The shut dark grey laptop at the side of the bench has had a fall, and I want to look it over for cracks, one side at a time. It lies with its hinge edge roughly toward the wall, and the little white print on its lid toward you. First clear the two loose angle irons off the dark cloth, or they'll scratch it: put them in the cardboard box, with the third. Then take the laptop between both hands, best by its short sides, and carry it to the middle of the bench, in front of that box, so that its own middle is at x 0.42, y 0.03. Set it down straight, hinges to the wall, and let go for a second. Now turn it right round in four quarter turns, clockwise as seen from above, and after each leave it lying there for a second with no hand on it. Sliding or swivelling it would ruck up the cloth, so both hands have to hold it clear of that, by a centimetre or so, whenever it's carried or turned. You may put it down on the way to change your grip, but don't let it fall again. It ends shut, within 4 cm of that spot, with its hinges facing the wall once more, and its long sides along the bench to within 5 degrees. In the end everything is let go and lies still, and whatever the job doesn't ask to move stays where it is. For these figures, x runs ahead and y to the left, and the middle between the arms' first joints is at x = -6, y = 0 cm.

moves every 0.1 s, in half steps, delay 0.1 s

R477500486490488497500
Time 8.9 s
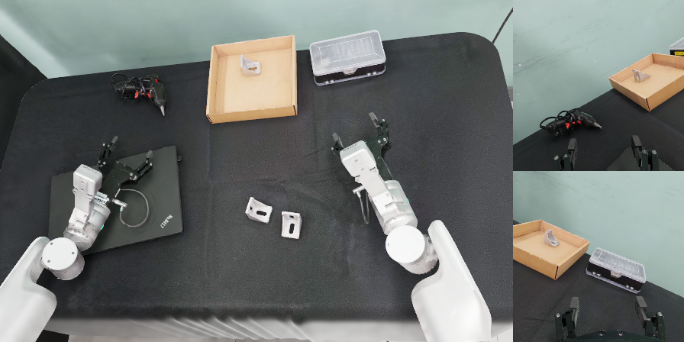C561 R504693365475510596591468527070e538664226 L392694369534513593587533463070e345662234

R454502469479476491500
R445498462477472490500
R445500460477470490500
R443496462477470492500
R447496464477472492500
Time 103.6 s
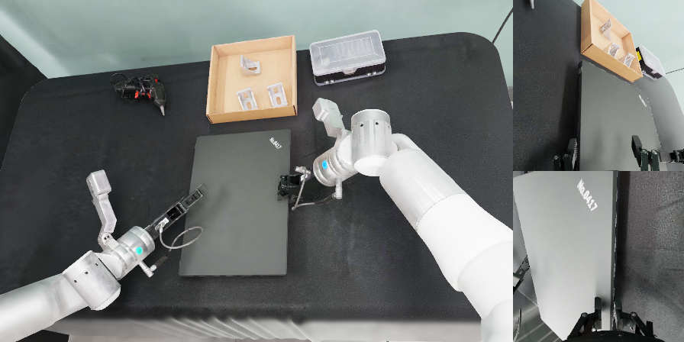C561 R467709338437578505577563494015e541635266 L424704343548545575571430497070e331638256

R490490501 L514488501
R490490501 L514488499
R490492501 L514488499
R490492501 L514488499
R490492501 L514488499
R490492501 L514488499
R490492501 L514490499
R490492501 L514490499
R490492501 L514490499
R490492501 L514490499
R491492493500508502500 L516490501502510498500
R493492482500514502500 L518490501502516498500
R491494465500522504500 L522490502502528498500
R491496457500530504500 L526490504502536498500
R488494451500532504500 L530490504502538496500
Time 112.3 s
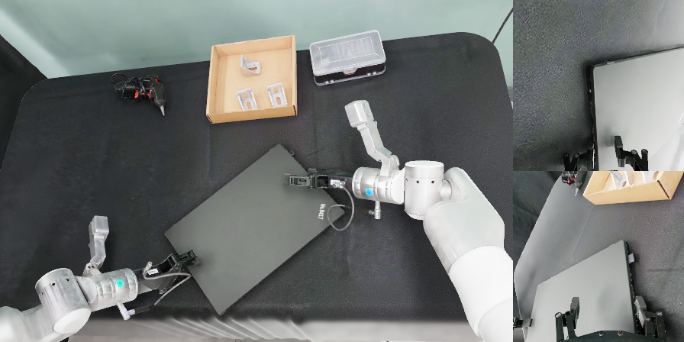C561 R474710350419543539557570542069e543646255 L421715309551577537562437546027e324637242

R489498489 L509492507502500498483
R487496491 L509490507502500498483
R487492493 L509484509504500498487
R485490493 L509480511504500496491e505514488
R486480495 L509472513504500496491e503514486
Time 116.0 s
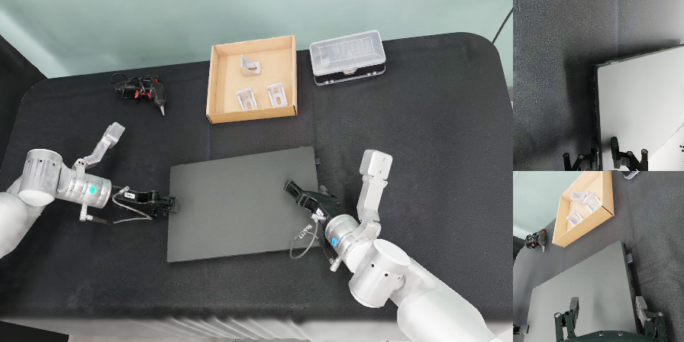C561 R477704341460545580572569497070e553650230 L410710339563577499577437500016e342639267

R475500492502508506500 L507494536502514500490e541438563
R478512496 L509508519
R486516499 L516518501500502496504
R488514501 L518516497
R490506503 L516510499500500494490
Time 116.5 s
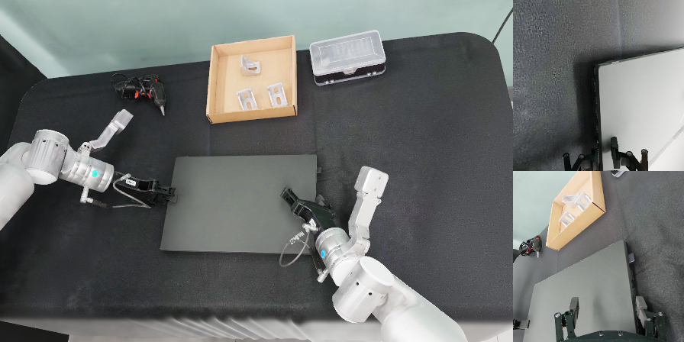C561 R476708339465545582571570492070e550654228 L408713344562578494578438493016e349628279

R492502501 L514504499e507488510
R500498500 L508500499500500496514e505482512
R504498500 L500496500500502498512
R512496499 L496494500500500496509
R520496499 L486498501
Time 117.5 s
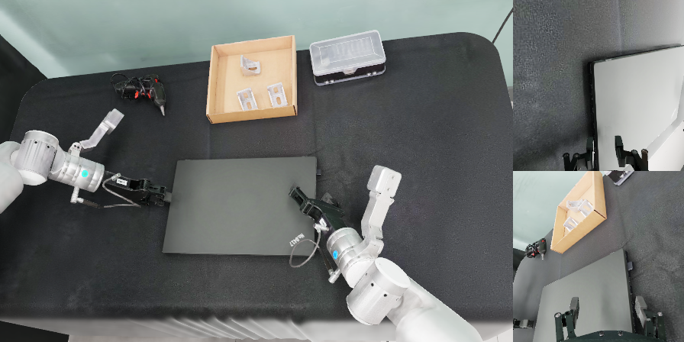C561 R480705339463542583570572494070e553651226 L405711344564576494576435494027e347623281

R506506498 L496504498
R506506498 L494504498
R506506500 L496504498
R504506500 L498504498
R504504500
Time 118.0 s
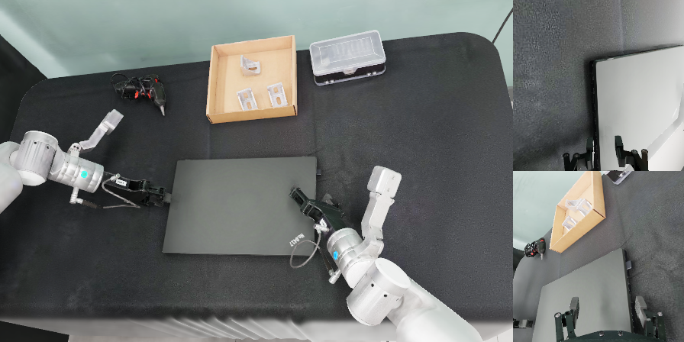C561 R480705338463543583570571494070e553651226 L404711344564576494576436494027e347623281

hold
hold
R522470498 L480468501500500500540
R542438497 L460436503500500500540
R552418498 L447418510502500500530
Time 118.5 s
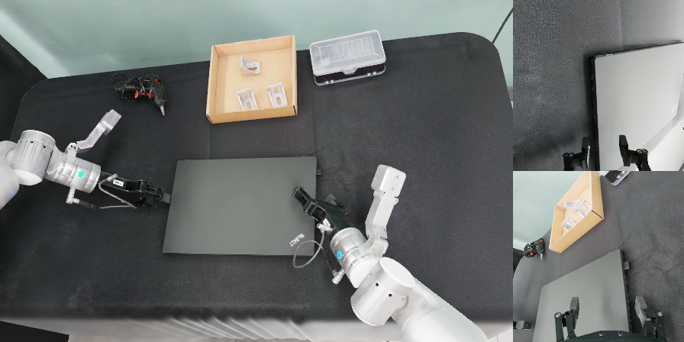C561 R483702338463544582570571493070e555649225 L402708343564576493576436494049e345621280

R550420496 L449418510502500500511
R530452498 L471450508e484462497
R512482499 L488482505
hold
hold
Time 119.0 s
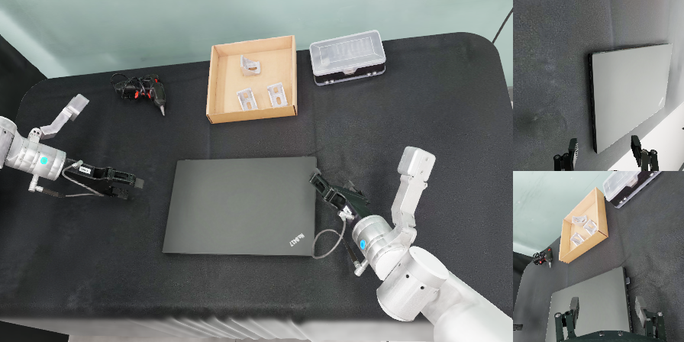C561 R491690338464543583570571494070e562639222 L394696345564577494576436494069e340613278

hold
hold
hold
hold
hold
hold
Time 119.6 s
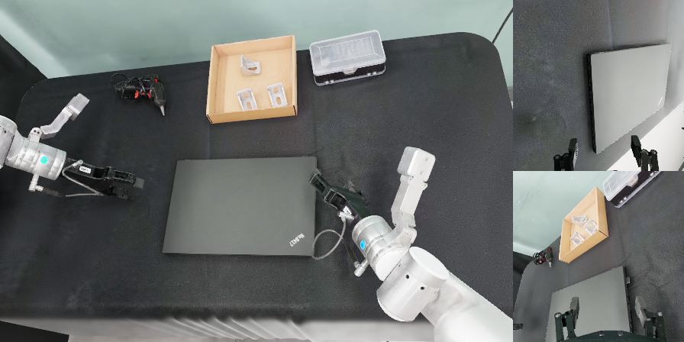C561 R491690337464543583570571494070e562639222 L394695345564577494576436493069e340613278

hold
hold
hold
hold
hold
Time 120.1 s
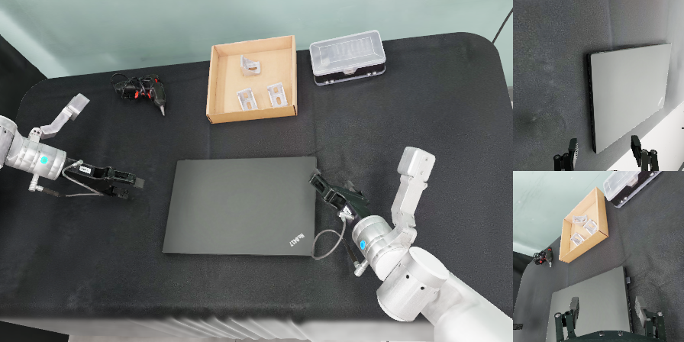C561 R491690337464543583570571494070e562639222 L394695345564577494576436493069e340613278

hold
hold
hold
hold
hold
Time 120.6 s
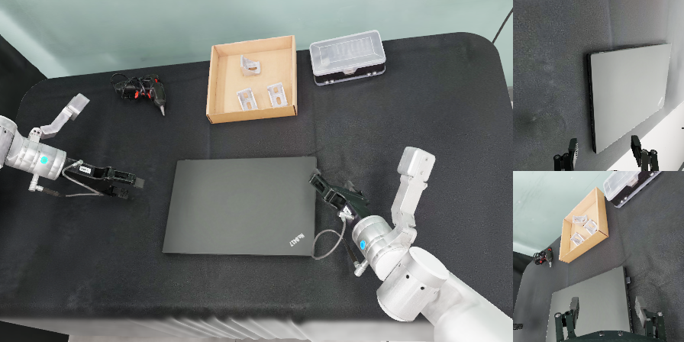C561 R491690337464543583570571494070e562639222 L394695345564577494576436493069e340613278

done
